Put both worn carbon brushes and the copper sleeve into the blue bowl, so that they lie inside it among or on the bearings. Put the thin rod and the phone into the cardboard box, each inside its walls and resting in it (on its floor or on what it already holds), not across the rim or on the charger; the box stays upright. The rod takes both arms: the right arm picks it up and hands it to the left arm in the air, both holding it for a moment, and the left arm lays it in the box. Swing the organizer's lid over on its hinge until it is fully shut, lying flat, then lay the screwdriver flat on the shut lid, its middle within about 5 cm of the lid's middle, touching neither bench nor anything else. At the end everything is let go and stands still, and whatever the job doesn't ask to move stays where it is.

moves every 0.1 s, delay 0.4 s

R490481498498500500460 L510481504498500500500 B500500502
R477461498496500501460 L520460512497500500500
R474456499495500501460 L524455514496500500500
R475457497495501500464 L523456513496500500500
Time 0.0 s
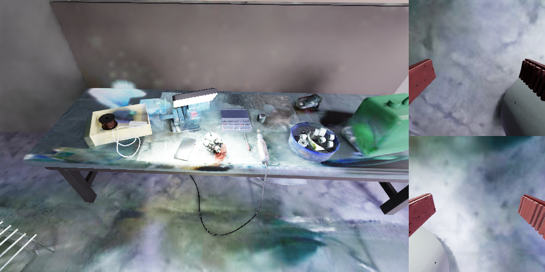C544 R598747268501597526600498502092e602634167 L395748244500598522600500499092e391625150 E500544

R474456498495501501482 L523455513496500500500
R474456497495500501494 L523455513496500500500
R475456498496500501500 L523455514497500499500
R474456498496500501500 L523455514497500499500
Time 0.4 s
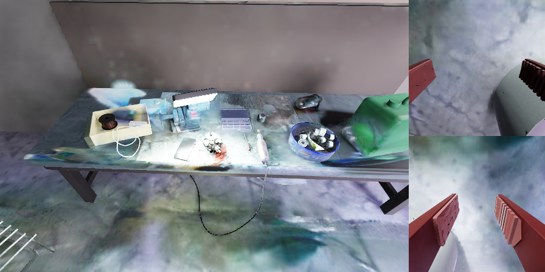C544 R590732267501598519600498501033e599634165 L403733246500599515600501499092e395625150 E500544

R474456498495500501500 L524455514496500500500
R474456498495500501500 L524455513496500500500
R474456499496500501500 L524455514497500500500e506514532
R474456499495500501500 L523455514496500500500e504515537
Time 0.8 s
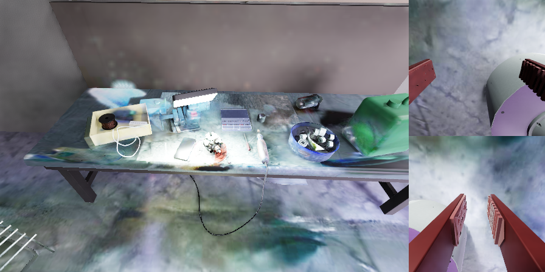C544 R580713264501599511600499500022e593634166 L413714250500600508600500499092e401628155 E500544

R474455498495500501500 L522455514496500500500
R474455498496500501500 L524454514497500499500
R474456498496500501500 L524454514497500499500
R474455499495500501500 L524455514497500500500e515508551
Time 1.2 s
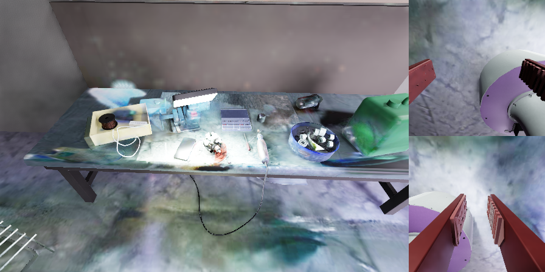C544 R569694262501600502600499499022e586637173 L424695254499600500600501499092e407633167 E500544

R484474501 L514474510e502505532
R494493503 L502493506
L499499502
L499499502
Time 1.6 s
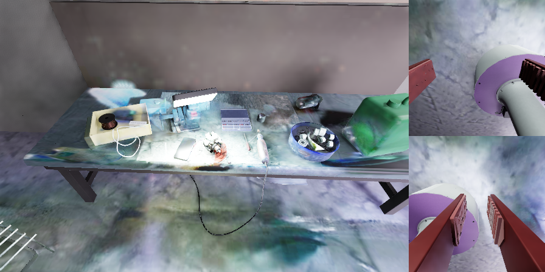C544 R559675260500600494600500499022e578639184 L434676259499600493600501499092e416637183 E500544

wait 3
B505499500
B510499500
B514498500
B518497500
B519497500
B519496500
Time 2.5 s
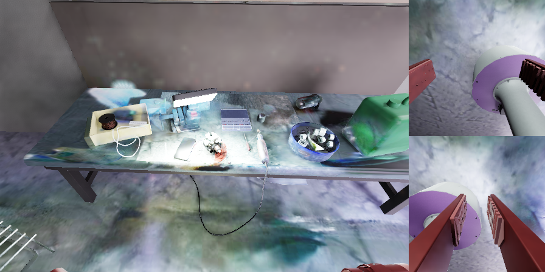C544 R556671261500600494600500499022e575640190 L436671261499600493600501499092e416639190 E500544

B519496500
B519496500
B519496500
B519496500
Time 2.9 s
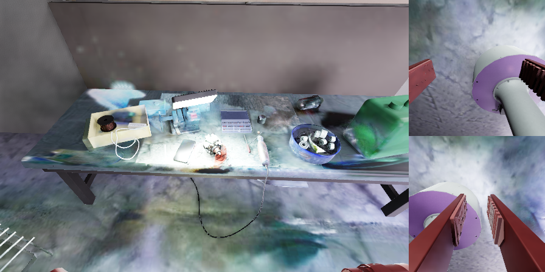C544 R560670257500600494600500499022e579639186 L441670257499600493600501500092e421638186 E500544

B519496499
B519496500
B519496500
B519496500
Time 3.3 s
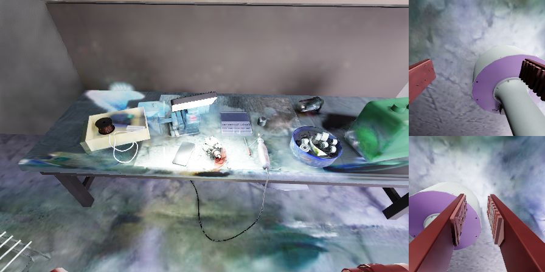C544 R558671257500600494600500498022e577640186 L439672258499600493600501499092e418639187 E500544

B519496500
B519496500
B519496499
B519496499
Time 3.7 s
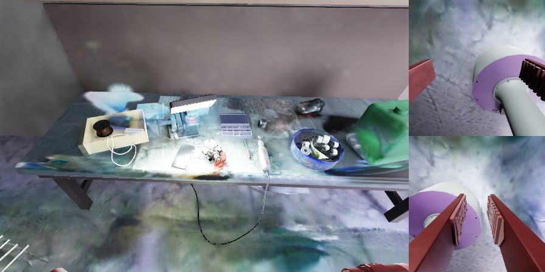C544 R562669259500600494600500499022e581638188 L443669259499600493600501500092e423637187 E500544

B519496500
B519496500
B519496500
B519496500
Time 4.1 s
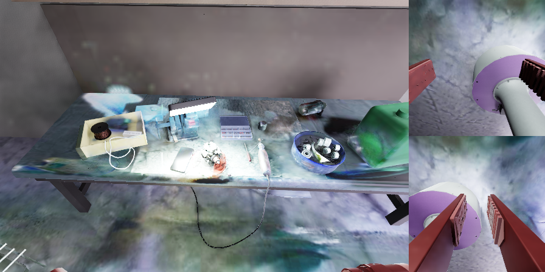C544 R561672260500600494600500500022e581641189 L441673259499600493600501501092e422640187 E500544

B519496500
B520496500
B520496500
B520496500
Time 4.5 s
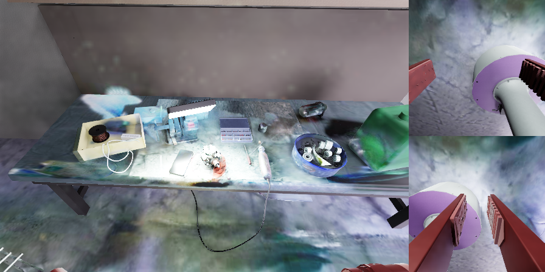C544 R558673262500600494600500499022e577642192 L438673262499600493600501500092e419641191 E500544

B519496500
B519496500
B519496500
B519496500
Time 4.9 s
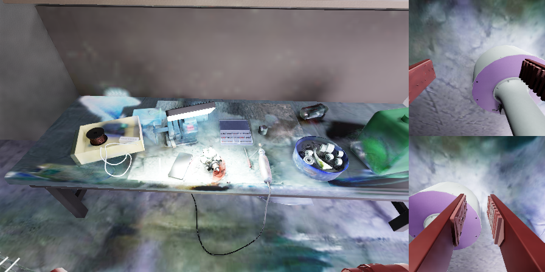C544 R559676260500600494600500499022e577645189 L439676260499600493600501499092e419644189 E500544

B519496500
B519496500
B519496500
B519496500
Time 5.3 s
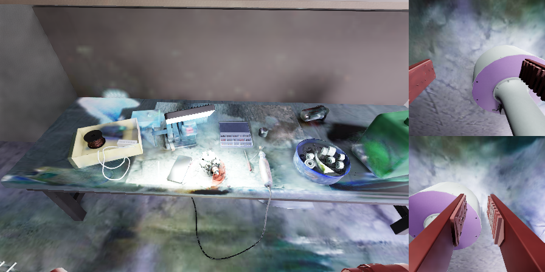C544 R563667261500600494600500499022e582637190 L444668261499600493600501500092e424635189 E500544

B519496499
B519496499
B519496500
B519496500
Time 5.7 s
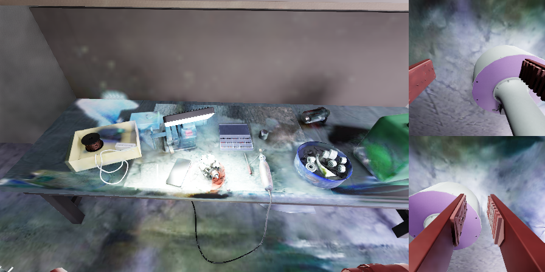C544 R559672260500600494600500500022e578641189 L439672259499600493600501501092e420640187 E500544

B519496500
B519496500
B519496500
B519496500
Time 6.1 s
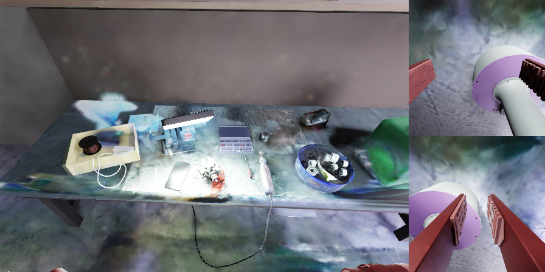C544 R561673259500600494600500500022e581642188 L442673258499600493600501500092e422641187 E500544

B519496500
B519496500
B519496500
B519496500
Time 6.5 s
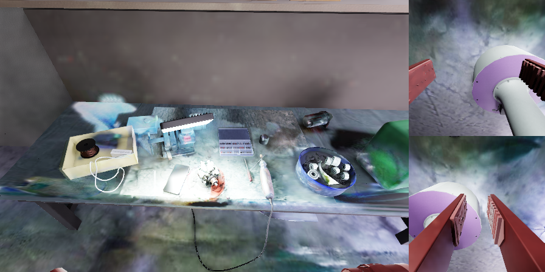C544 R560673257500600494600500500022e579642186 L441673256499600493600501500092e421641185 E500544

B519496500
B519496499
B519496500
B520496500
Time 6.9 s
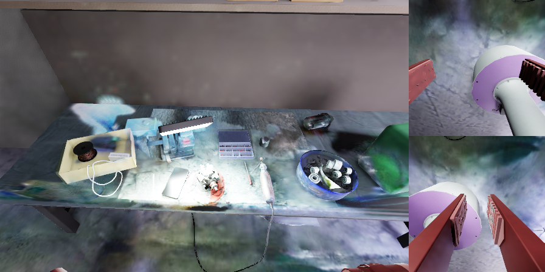C544 R559673258500600494600500500022e579642187 L440673257499600493600501500092e421640185 E500544

B520496500
B520496500
B519496500
B519496500
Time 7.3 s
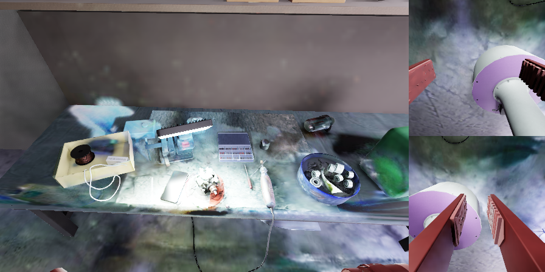C544 R558674263500600494600500499022e577643192 L438674263499600493600501500092e418642192 E500544

B519496500
B519496500
B519496499
B519496500
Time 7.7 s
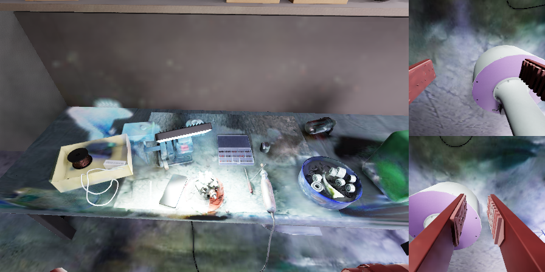C544 R559673257500600494600500499022e578642186 L440673257499600493600501499092e419641186 E500544

B519496500
B519496500
B519496500
B519496500
